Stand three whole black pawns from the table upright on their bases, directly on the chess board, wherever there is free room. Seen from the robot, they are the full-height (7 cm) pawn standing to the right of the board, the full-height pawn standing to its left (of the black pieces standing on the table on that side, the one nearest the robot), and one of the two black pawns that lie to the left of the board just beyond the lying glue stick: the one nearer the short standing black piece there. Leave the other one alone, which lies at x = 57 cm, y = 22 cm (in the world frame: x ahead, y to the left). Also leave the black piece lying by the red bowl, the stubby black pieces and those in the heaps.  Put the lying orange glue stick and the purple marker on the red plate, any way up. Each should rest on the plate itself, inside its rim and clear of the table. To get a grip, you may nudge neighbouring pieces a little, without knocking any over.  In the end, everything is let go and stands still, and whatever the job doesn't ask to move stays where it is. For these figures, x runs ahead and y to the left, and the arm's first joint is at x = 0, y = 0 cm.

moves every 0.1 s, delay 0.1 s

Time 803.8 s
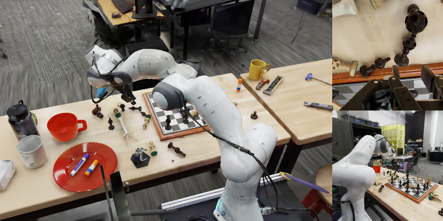C540 R456726534550586503489503599038e508642453

R496523507503497497500
R496520508503498498500
R496517509504498498500
R496512509504498499500
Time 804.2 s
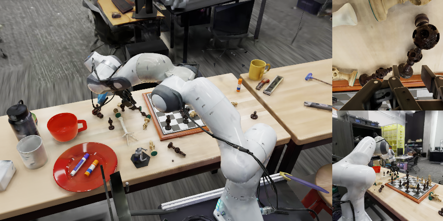C540 R456731533552585503488503599038e507644453

R496512509504498499500
R496512509504498499500
R496514508503499499500
R496513508503499499500
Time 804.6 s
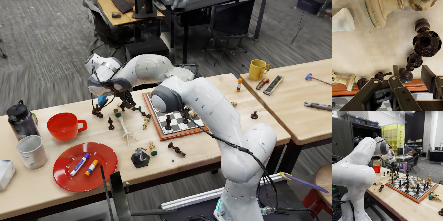C540 R456733534552585504488503599038e506645453

R496511508503499499500
R496508509504498499500
R495506509504498500500
R496505509504498499500
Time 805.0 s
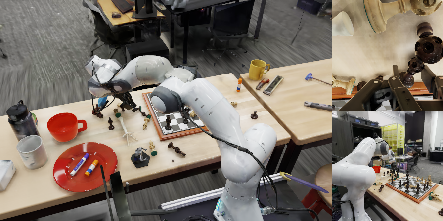C540 R456735534552585504488503599038e506646454

R497505507503499499500
R498504505
R497502504
R497500503
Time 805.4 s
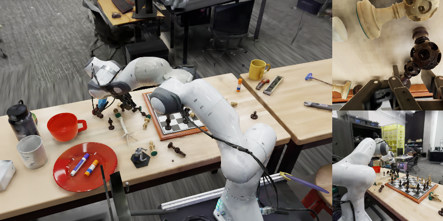C540 R456736535553585507487501599038e505647453

R498499502
R499498501
hold
hold
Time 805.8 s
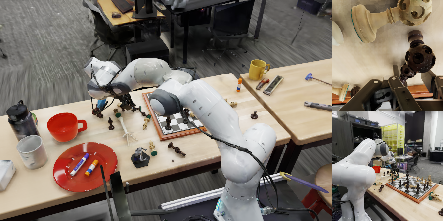C540 R455736536553585508486499599038e505648453

R502500498
R502500498
R502500498
R502500498
R502499498
R502499499
hold
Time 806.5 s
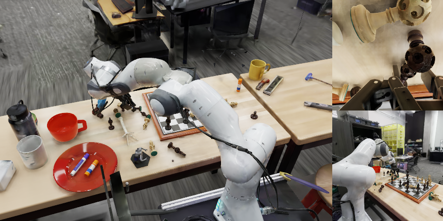C540 R455736536553585508487500599038e505648454

hold
hold
hold
R500499499499500500462
R500499499499500500462
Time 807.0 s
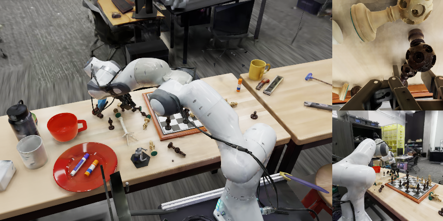C540 R455736536553584507487500599036e505648454

R499500499499500501465
R499500500499499501475
R499501500499499501480
R499501499500500501480
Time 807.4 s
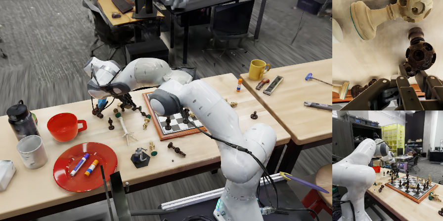C540 R455736536553584507487500599021e505648454

R498501499500500501480
R498501499
R498501499
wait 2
R503495504
R507490508
R508479508501500506490
R508469506501500511490
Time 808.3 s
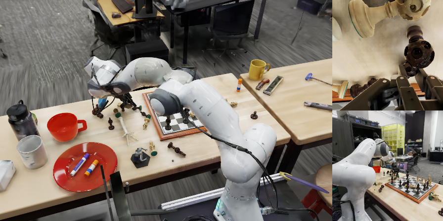C540 R456735537553585507487500599021e506647454

R509466500502500518490
R512465493501500523490
R517468486501500525490
R523471481501500526490
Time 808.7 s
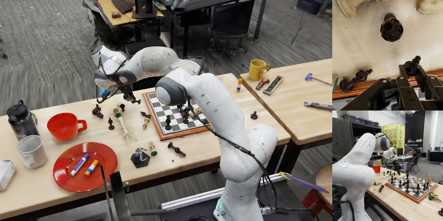C540 R454727542536593511487493599021e513635453

R528477477501500526490
R530481474502500526490
R533485473502500526490
R534488472502500527490
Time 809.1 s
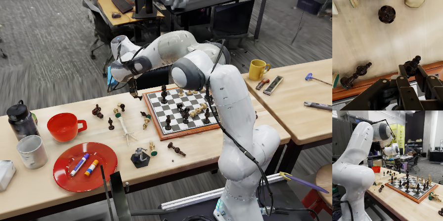C540 R458719541509599514491487599021e527616448

R535491473502500527490
R536493474503500527490
R537495476504501526490
R536496477504501525490
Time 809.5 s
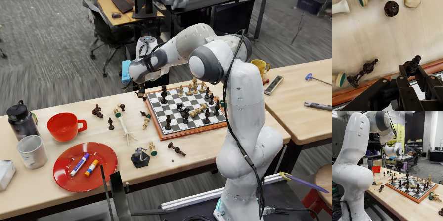C540 R465716537476596516496482598021e540605440

R536498478504501525490
R532498480504500523490
R527499484504500516490
R526499486505500517490
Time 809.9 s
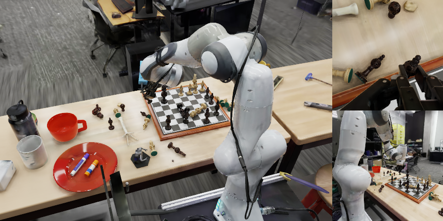C540 R473716533453586519503480598021e548600436

R525499487505500519490
R526501487505500523490
R528502488505500524490
R522500490503499519490
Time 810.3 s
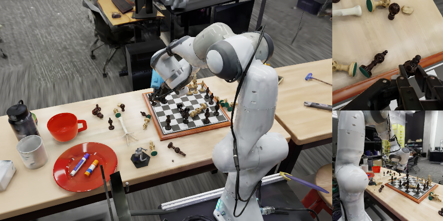C540 R479718530437574524509477597021e551599434

R517500492503499513490
R511501492502499508490
R506502490501499506490
R505502490500498505490
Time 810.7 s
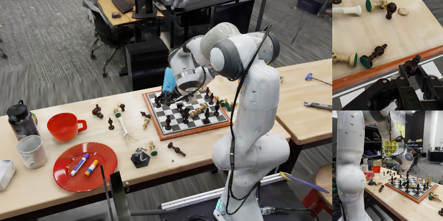C540 R484719530430566526512475596021e554598434

R505501492500499504490
R504502495500499503490
R503504496
R502506496
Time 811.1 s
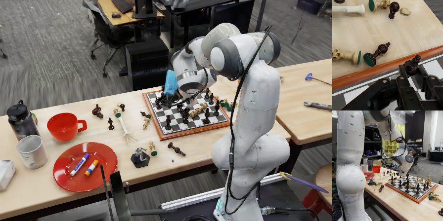C540 R485720529428565526511475596021e554598434

R502506497
R502505498
R501504499
R501504499
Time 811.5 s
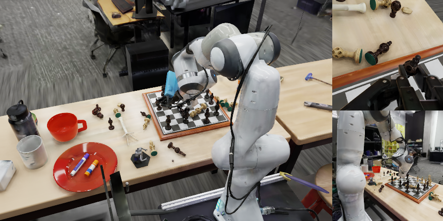C540 R485721528428565526511474596021e554598435

R501503499
R501503499
R501503500
R501503500
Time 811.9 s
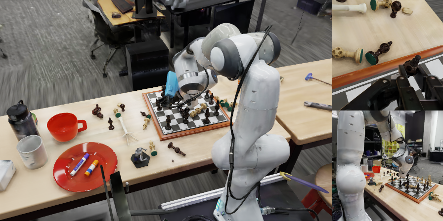C540 R485721528427564525511475596021e554598435

hold
hold
hold
R499499500
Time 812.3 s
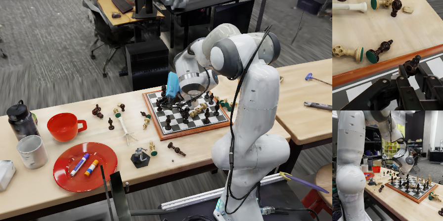C540 R485722528427564525511475596021e555599436

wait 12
R500500501
R500502500
R500504500
R500505500
R501506500
R501506500
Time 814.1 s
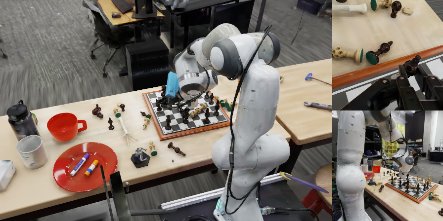C540 R485722528427563525512475596021e554599436

R501506500
R501506500
R501506500
R501505500
R500504500
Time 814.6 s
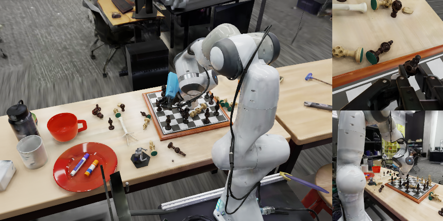C540 R485723528427563525511475596021e554599436

R500502500
R500501501
hold
hold
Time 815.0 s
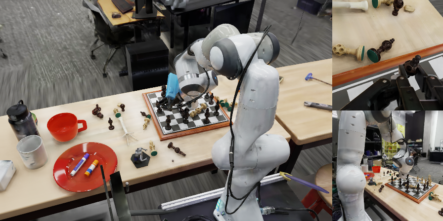C540 R485724527427564525511475596021e554599436

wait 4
R500500500500500500516
R500500500500500500516
R500500500500500500516
R500500500500500500508
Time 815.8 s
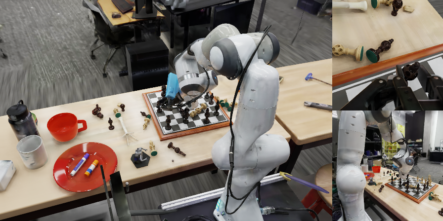C540 R485723528427564525511475596033e554599436

hold
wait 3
R499493497
R498486494
R493475491499500498500
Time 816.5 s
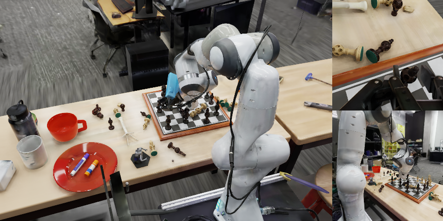C540 R485723528427564525511475596037e554599436

R488465489499500497500
R479461484497500491500
R472462480495500486500
R465469476494501483514
